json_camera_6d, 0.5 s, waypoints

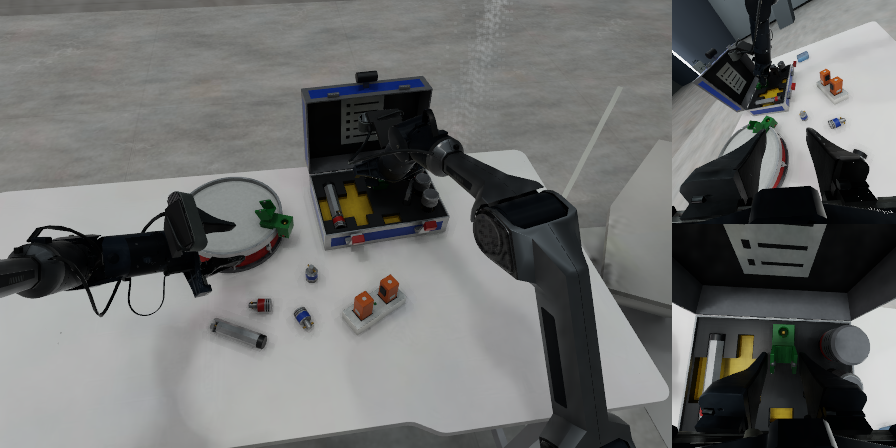R 94 -94 936, -13 20 97, 98 -15 16, 38. L -162 29 716, 72 -9 69, 37 89 -27, 50. Camera 723, 2 -65 -76
{"right": {"position": [0.094, -0.094, 0.936], "rotation": [-0.175, -0.968, 0.181, 0.976, -0.147, 0.159], "gripper": 0.038}, "left": {"position": [-0.162, 0.029, 0.716], "rotation": [0.593, -0.450, -0.668, 0.369, 0.889, -0.271], "gripper": 0.050}}

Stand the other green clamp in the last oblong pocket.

{"right": {"position": [0.092, -0.108, 0.888], "rotation": [-0.210, -0.963, 0.171, 0.967, -0.179, 0.180], "gripper": 0.038}, "left": {"position": [-0.162, 0.029, 0.716], "rotation": [0.593, -0.450, -0.668, 0.370, 0.889, -0.271], "gripper": 0.051}}
